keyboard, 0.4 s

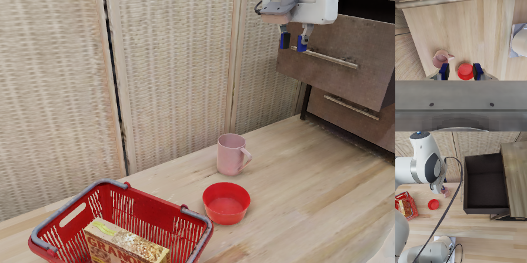R 225 185 722, 4 99 -10, 44 -11 -89, 43. Camera 566, 0 51 86, 100 -1 0

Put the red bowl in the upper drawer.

> a59 f89 s32 k3 e4 l1 x2
